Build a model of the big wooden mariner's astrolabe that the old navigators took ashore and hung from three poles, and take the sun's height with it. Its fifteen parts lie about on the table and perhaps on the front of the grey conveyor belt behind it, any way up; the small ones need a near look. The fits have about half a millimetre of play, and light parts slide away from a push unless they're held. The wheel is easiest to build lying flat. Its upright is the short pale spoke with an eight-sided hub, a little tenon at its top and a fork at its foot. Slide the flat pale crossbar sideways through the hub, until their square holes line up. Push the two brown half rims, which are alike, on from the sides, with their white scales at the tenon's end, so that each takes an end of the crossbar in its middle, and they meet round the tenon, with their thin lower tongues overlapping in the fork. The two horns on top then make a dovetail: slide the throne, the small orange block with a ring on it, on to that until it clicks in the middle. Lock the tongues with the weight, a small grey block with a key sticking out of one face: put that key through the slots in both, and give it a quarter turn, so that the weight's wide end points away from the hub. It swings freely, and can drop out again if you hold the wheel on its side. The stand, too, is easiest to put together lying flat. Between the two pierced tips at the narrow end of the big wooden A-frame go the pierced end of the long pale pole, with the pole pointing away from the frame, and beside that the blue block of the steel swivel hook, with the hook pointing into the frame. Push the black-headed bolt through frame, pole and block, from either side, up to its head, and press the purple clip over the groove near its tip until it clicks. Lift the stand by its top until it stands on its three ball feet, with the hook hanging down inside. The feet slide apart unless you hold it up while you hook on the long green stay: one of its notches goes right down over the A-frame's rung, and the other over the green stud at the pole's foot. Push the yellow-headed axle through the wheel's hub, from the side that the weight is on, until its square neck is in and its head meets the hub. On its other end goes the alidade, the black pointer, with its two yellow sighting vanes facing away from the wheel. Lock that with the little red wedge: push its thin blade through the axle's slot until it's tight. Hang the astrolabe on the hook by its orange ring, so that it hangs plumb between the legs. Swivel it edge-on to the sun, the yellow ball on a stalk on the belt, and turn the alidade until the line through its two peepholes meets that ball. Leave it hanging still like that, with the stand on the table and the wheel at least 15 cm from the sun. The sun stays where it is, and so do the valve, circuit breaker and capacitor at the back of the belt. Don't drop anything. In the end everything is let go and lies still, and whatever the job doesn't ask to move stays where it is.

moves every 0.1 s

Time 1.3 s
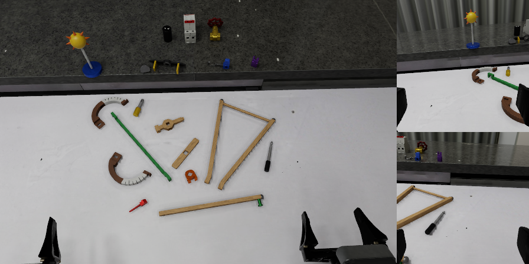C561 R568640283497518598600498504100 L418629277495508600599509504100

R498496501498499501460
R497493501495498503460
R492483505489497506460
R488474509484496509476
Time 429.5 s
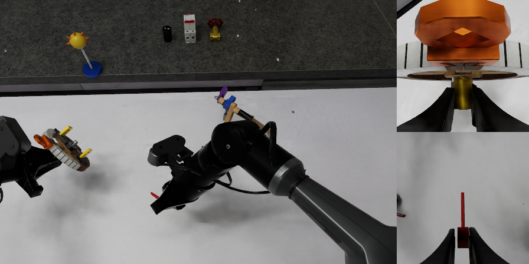C561 R483640288445582485564553555009 L422639314554570547565501424016

R503489507488526502492
R503490507488525503492
R502490508488525503492
R502490509488525503492
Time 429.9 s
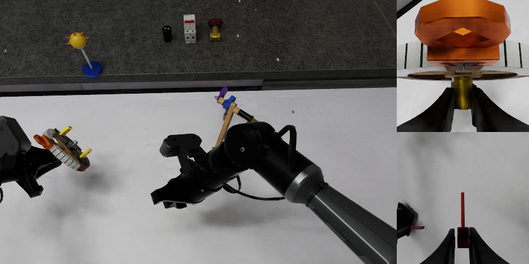C561 R485636288442580489575559530009 L422639314554570547565501424016

R501490510488525503492
R501491511488525503492
R501491511488525504492
R501491511488525504492
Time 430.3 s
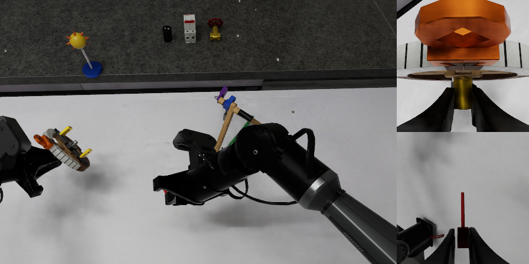C561 R487632287439579493579561503009 L422639314554570547565501424016

R501490512488525504492
R501490514488525504492
R500490515488525505492
R500491515488525505492
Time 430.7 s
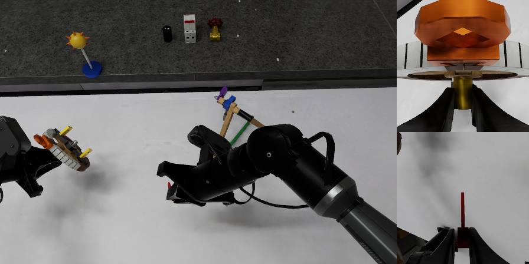C561 R488627288437578497576561476010 L422639314554570547565501424016

R500491515487525505492 L507499500500502501490
R500490516487525506492 L514498501501505501490
R500491516489523506492 L527496502503509503490
R499492516490521505492 L537493503506512504490
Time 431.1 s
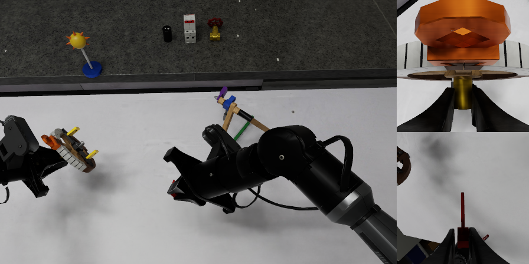C561 R489623288435576501565557450010 L427639314556570544560503420016

R498494516492518505492 L538491503506512504490
R498494517492517505492 L538489501508512504490
R498493518493517505492 L540487500509512504490
R498492518493517505492 L542486500509513504490
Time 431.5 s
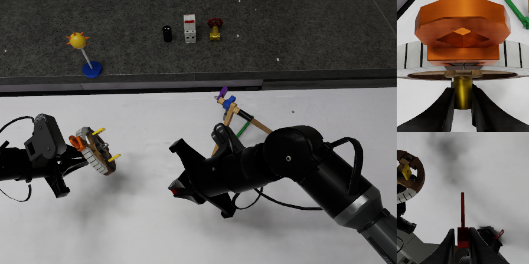C561 R490621289434575503555552435010 L441637314559571540547510413016

R498491518493517506492 L544486497509513503490
R498490519493517506492 L543486496510513503490
R498489519493517506492 L543485496511513503490
R497492518496513505492 L528487499508508501490
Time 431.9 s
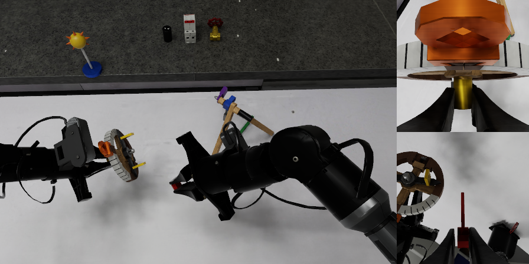C561 R490619290433574506544546423010 L455636311563570534532517407016

R497491518496513506492 L528486498508508501490
R497490518495514506492 L532485496509509501490
R497489519494516506492 L538483493511510501490
R497491519496513505492 L528485496509507500490
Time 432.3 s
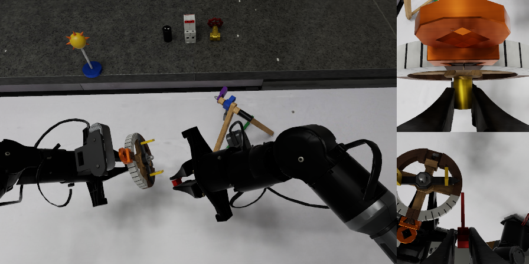C561 R490617291432573508533540414010 L466634308566569530521522405016

R497490519496513506492 L523486496508506500490
R497490519496513506492 L521486497508505500490
R497490519496513506491 L521486497508505500490
R497490519497512506492 L520486497508505500490
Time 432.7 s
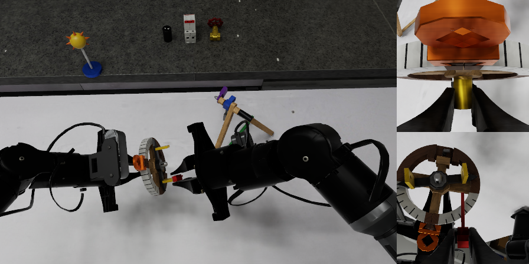C561 R490615292431572510523534409010 L473632304568568527514525404016

R496492518499509505491 L513488501507503500490
R494492520499509505492 L510488503507502499490
R493492520498510505492 L509488503507501499490
R493493521497511506492 L510487503507501499490
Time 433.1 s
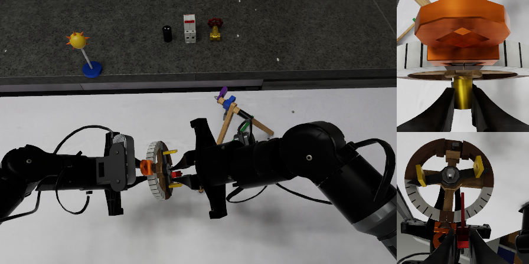C561 R490613293431571511516530406010 L476632303569568526509527404016

R493496519499509505492 L507488504506500499490
R491500519501507504492 L504489505505499499490
R489502519502505503491 L502490506505499499490
R488504518502504503491 L502490507505499499490
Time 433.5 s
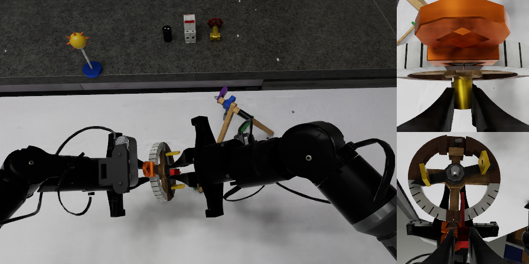C561 R489612293430570512512528405010 L477631302569567525508528404016

R488505518502504503491 L502490507505498499490
R490504518502504503492 L501490507505498499490
R491503517502504503492 L501491506504499499490
R492503516502504502491 L501494504
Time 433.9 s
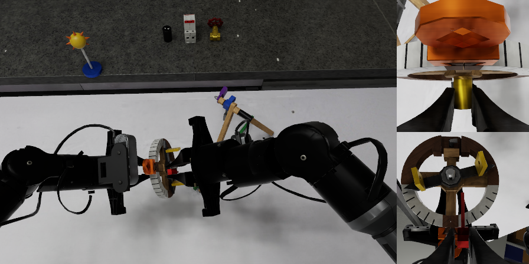C561 R488613294430570512512529405010 L477629303570566528509531405016

R493503516502504502491 L501497502
R493502516502504502492
R494502517502503502491
R495501514502503502491
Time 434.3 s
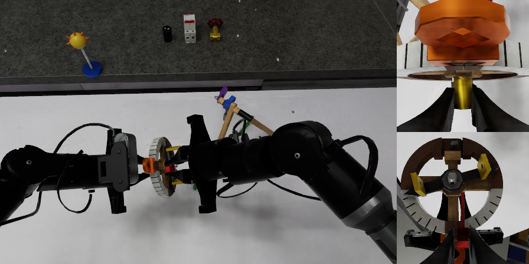C561 R487614296430570514510528405010 L477629304570566529509532406016

R497499509502502502492
R498497506
R499498502
hold
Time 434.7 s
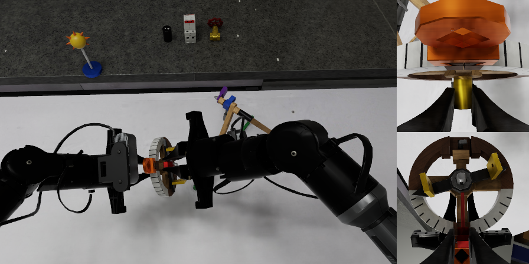C561 R486614297429569516508530405010 L477629304570566529509532406016

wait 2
R500500501
hold
R500501501
R500502501
R500503501
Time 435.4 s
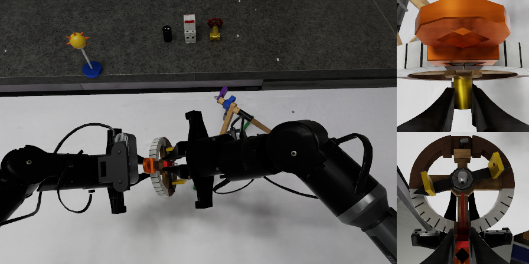C561 R486614298429568516508531405010 L477629304570566529509532406016

R500504501
R500505501
R500506501
R500506501
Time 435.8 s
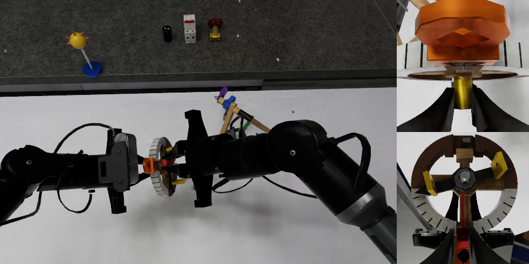C561 R486614298428568516508531405010 L477629304570566529509532406016

R500507500
R500507500
R500507500
R501507499
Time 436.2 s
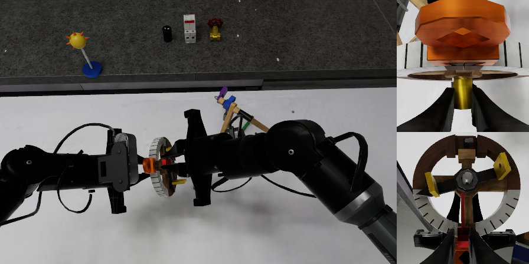C561 R485614299428568517508531405010 L477629304570566529509532406016

R501506498
R501506498
R501506498
R501505499
